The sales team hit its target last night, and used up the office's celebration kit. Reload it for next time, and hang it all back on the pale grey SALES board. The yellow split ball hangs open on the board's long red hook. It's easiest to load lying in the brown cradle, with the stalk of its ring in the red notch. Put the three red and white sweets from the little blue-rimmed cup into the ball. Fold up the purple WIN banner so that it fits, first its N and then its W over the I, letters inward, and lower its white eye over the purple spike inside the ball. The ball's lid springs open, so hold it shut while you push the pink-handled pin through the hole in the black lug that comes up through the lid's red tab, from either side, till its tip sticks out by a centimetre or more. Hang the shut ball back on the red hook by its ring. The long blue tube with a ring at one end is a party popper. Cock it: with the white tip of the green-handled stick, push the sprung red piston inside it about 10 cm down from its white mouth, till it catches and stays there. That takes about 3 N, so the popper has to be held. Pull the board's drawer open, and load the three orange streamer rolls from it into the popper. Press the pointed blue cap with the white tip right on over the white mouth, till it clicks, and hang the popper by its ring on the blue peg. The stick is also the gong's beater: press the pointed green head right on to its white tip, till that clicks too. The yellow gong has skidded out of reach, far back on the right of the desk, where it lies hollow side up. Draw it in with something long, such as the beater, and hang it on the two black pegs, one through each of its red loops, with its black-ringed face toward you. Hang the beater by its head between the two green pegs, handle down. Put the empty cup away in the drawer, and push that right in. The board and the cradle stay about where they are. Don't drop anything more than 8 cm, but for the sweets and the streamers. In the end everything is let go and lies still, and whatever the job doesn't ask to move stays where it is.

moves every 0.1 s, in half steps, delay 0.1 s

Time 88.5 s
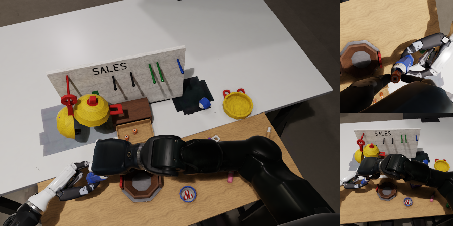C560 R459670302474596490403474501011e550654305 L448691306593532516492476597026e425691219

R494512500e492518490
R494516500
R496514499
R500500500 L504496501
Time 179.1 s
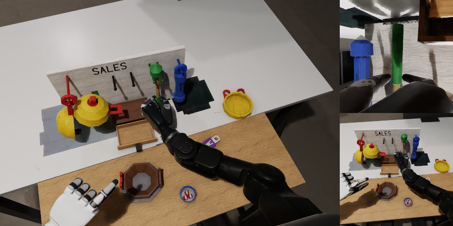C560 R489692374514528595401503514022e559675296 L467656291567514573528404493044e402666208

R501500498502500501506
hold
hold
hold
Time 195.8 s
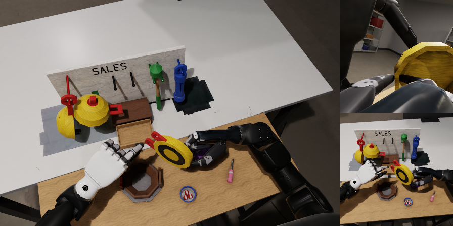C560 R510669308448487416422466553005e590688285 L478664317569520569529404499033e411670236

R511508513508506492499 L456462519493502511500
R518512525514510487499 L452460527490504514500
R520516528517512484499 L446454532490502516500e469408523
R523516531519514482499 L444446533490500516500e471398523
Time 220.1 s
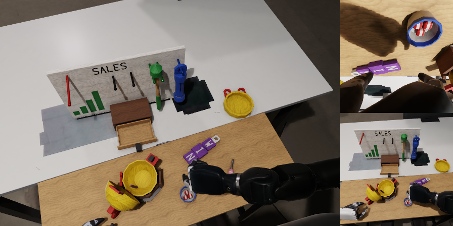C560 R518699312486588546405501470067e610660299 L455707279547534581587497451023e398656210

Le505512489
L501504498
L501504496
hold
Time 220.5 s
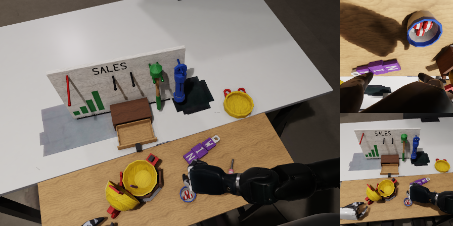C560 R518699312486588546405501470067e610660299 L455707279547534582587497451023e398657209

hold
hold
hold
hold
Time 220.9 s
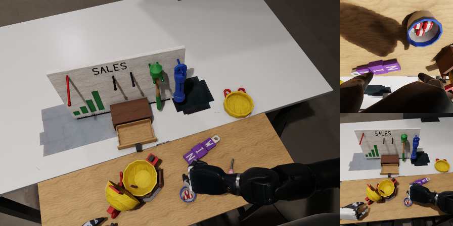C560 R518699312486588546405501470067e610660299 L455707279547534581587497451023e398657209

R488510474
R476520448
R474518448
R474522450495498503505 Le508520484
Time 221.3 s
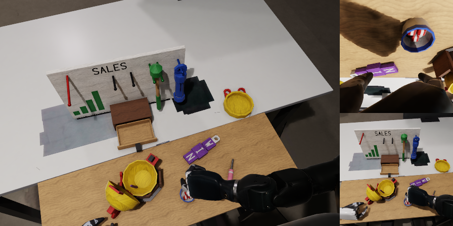C560 R516700307486587547405501470067e607664299 L455707279547534581587497451023e398658209

R478524459498500501505 Le509522482
R480526458
R486526474 L507508506
R493528488 L510506519
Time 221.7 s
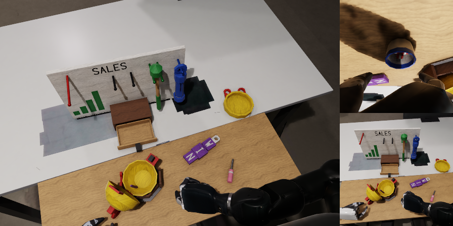C560 R512704300486588546405501470068e603670296 L455707279547534581587496451023e399660208

R498528493 L513506522
R498524493 L509504521502498501496e514528502
R497520495 L506504518e513528497
R497518497 L504504516
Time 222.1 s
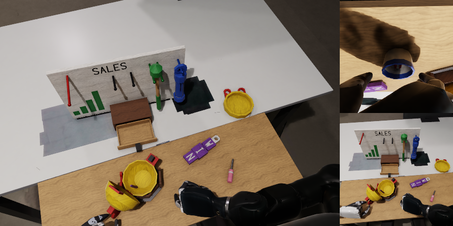C560 R512709300486588546405501470069e603673295 L457708282548534581587497450023e400663209

R499518498 L503506511
R499516498 L503504511
R499514496 L502502509
R497508497499500502460 L500500506499500502477
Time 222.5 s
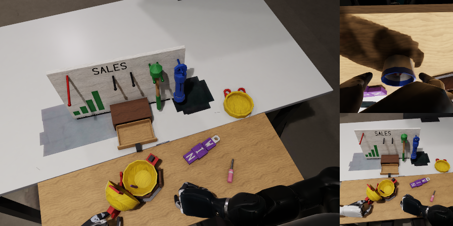C560 R512712300486588546405501470069e603674293 L458710284547534581587496451023e402665210

R497504497499500502460 L497498505501500502477
R497502497500500500460 L497498503
R497502497500500500461 L497498503
R497500497500500500461 L497498503
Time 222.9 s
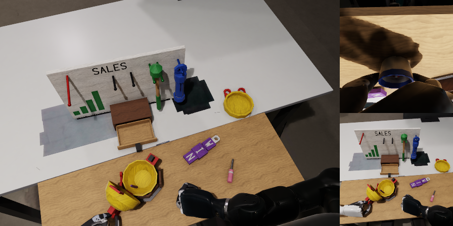C560 R512712299486588546405500470044e603674293 L459710284547534581587497451007e402666211

R499500498500500500461 L497498503
hold
hold
hold
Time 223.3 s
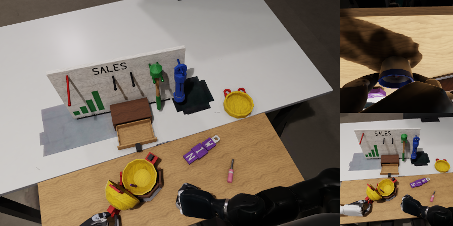C560 R512712299486588546405500470044e603675293 L458710285547533582587498451007e402666211

hold
R500480500 L501492498495500503497
R498464499 L501486498490498506497
R494456500 L499484498490498508497
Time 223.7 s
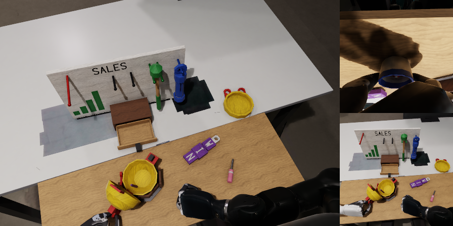C560 R512711298487588545405501470044e603674293 L459709284547536581587497451007e402665210

R494462507 L497486497493498504497
R490466506491494504490 L496482499490498508497
R487466503478490505490 L496476501485498511497
R484462512474488506490 L494474500484500512497
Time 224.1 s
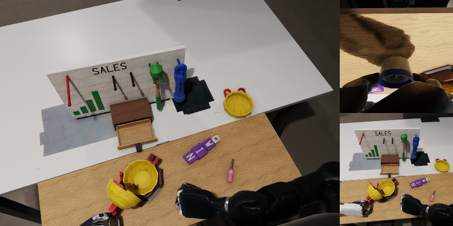C560 R511706296484591538406498467044e601670297 L459707284544544578588497452007e400661211

R485466517472488505490 L493478502484500512497
R493474521487494503490 L495486503492500508497
R499484520 L495492503
R500492508 L496496501
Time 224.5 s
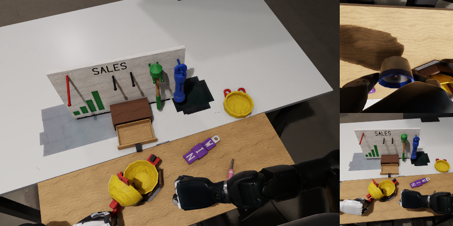C560 R508701297481596522408490462044e602663301 L459703284542553573587498451007e398656213

R499496504 L496498501
R499496502 L496498501
R499496502
R501496502
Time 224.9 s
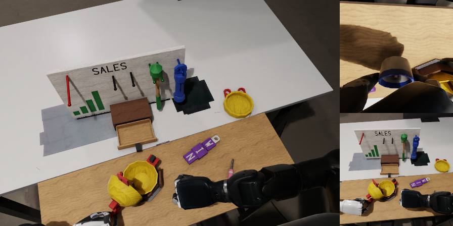C560 R508701298481595522408490462044e602663301 L459703283542554573587498451007e397655213

R501496502
hold
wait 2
R486484505487508501490
R475470508473516499490
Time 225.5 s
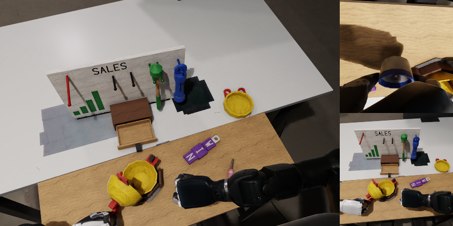C560 R509701298480595523408490462044e602663301 L458703284541554573588498452007e397655213

R466458518473518501490
R462458517473518501490
R462462517471518501490
R459464514471518501490
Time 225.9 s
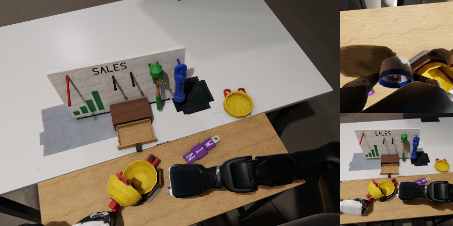C560 R503694300483598500404483478044e596659305 L458703284541554573588498452007e397655213

R459468514471518501490
R458470512471518501490
R458476510469518500490
R457478507469518500490
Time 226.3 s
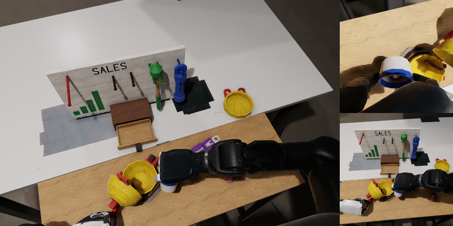C560 R496688302481596480402480495044e589658307 L458703284542554573588498452007e397655213

R455484507469518500490
R453488506469518500490
R451492504469518500490
R452494502467516500490e445526490
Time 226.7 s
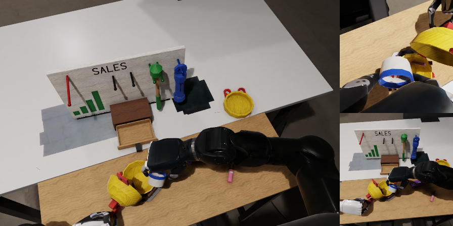C560 R489685304478591464403480511044e582658308 L458703284542554573588498452007e397655213

R450498501467516500490e443528487
R449502499465518501490
R453508498465518499490
R456508501468516498490
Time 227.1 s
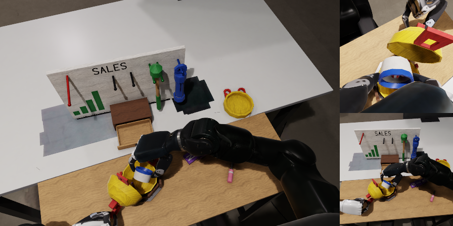C560 R479683306471579446406485529044e572662306 L458703284542554573588498452007e397655213

R471506499480508499490
R485508496479506503490
R491510496469508508490e490538477
R494516498466512510490e495546472
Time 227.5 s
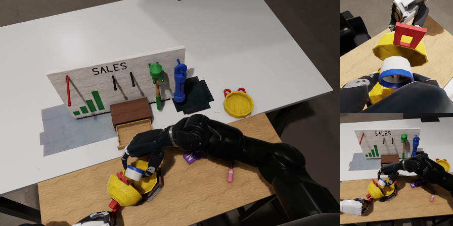C560 R474684307465568436408489539044e567664304 L458703284542554573588498452007e397655213

R498520493464512509490
R500516494466514510490
R501510498470518513490
R500508500470520513490
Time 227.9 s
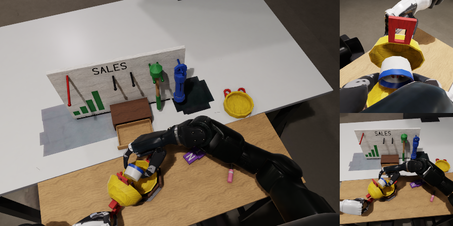C560 R474685307454550427413492549044e567672300 L458703284542554573588498452007e397655213

R502508499470520513490
R502504499474522514490
R503502497476524514490
R503502495476524514490
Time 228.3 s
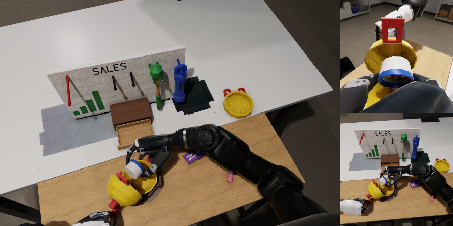C560 R474685309438531428423494563044e570679294 L458703284542554573588498452007e397655213

R502502492476524514490
R502504492478524515490
R502504492479526515490
R510512494483526510490
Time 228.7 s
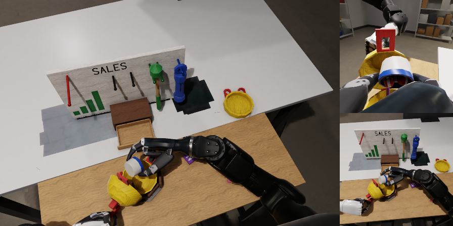C560 R473682309423509437437496577044e573686288 L458703284542554573588498452007e397655213

R519520505488524505490
R514510504484526512490
R508514492481524516490e518532463
R507518489481520518490
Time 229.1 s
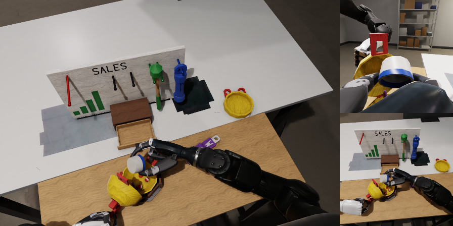C560 R476682311412495453453499588044e582687287 L459703284542554573588498452007e397655213

R507518489482518520490
R503514488486512513490
R499510489493504504490e504508491
R498504493e505496505
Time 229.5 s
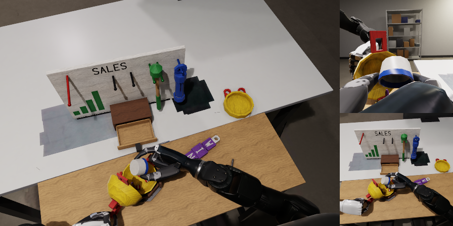C560 R477685310408482464463504593044e583692280 L459703284542554573588498452007e397655213

R499502496
hold
R499502496
R499502496
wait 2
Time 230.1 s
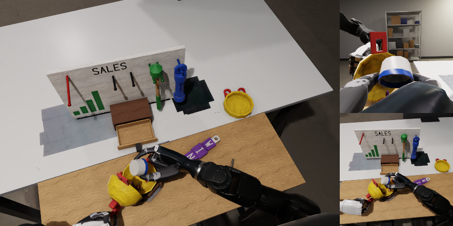C560 R477685310408482464463504593044e583692281 L459703284542554573588498452007e397655213

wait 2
R502484507
R503468513502498499490
R501474519516494494490e513454553
R500486523530490487490e516440566
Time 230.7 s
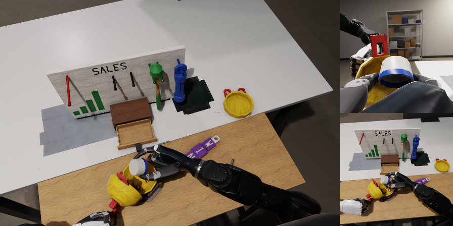C560 R477682310409483462461503592044e584690283 L459703283542554573587498452007e397655213

R499502527536488482490
R496502530536490482490
R495504526534488482490
R496504524533488484490e497440551
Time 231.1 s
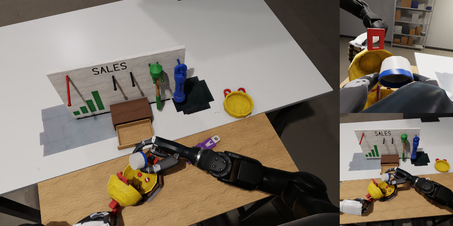C560 R476683314411502454455488588044e585680293 L459703283542554573587498452007e397655213

R497504528533488484490e496438548
R496504532536490482490
R494502530536488482490
R494504523533488484490
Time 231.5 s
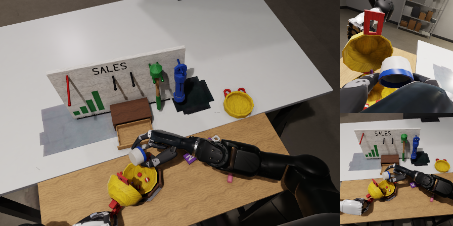C560 R476685319416523450446475580044e584670301 L459703283542554573587498452007e397655213

R495504526533488484490
R496506524533488484490
R493506525534488482490
R494506523534488482490
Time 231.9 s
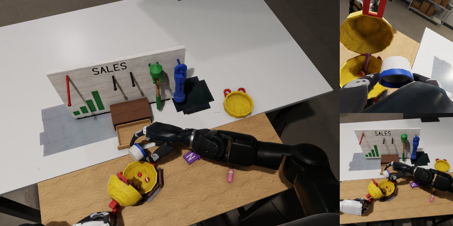C560 R475687323424544452436464568044e581663305 L459703283542554573587498452007e397655213

R492504523533488484490
R492504523531488483490
R491504520531488483490
R489504518533486484490
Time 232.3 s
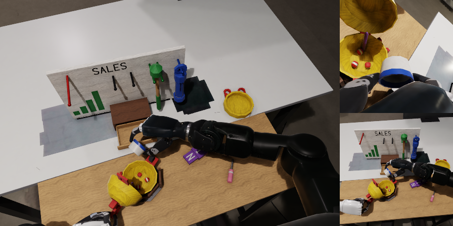C560 R475689328434563459427459554044e578657309 L459703283542554573587498452007e397655213

R489504518533486484490
R491506520531486483490
R489506520531486483490
R489506518531488483490
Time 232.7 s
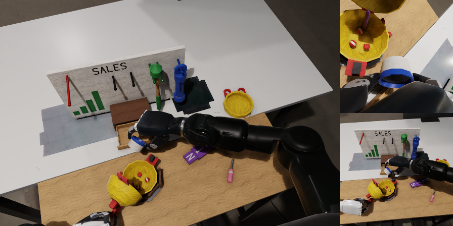C560 R474691332445578469418457538044e574651311 L459703283542554573587498452007e397655213

R489506518533488484490
R489506518533488484490
R489506518531488483490
R489506518531486483490
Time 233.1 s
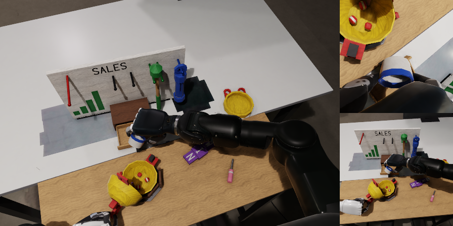C560 R473694337457589484411461522044e569646312 L459703283542554573587498452007e397655213

R489506518531486483490
R487506517533488484490
R487506517533488484490
R487506517531488483490
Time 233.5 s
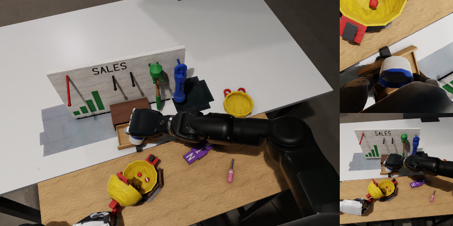C560 R472697341469595502405469506044e564642312 L459703283542554573587498452007e397655213

R487504519531488483490
R487504519533488484490
R487506517533488486490
R487508517533486486490
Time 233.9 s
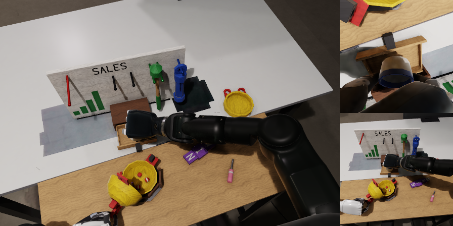C560 R472699345480596521402481493044e558639312 L459703283542554573587498452007e397655213

R487508517531486483490
R487508517531488483490
R488510513528490487490
R489518510521492489490
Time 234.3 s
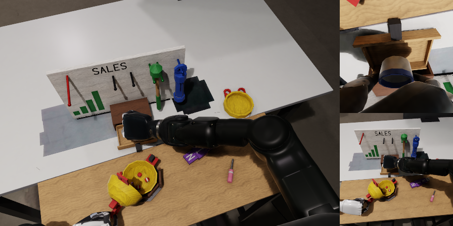C560 R471701349488591540402495482044e553638311 L459703283542554573587498452007e397655213

R493526504512496495490
R492526498
R497528495
R497520495
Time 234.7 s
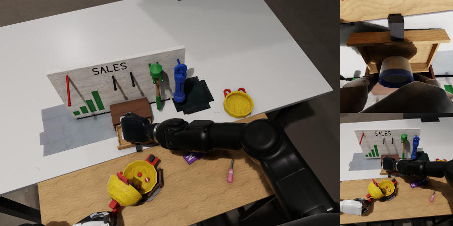C560 R470704351490588547402499479044e550640309 L459703283542554573587498452007e397655213

R497514497
R496514499
R497518497
R497518497
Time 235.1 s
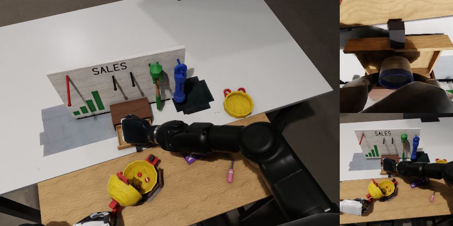C560 R470707351490588547402499480044e550642309 L459703283542554573587498452007e397655213

R497518497
R497512497
R497508495
R497504497
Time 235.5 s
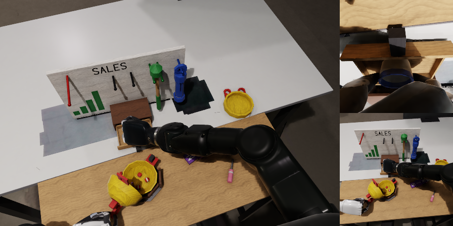C560 R470710351490588547402499480044e549644308 L459703283542554573587498452007e397655213

hold
hold
R497502497
hold
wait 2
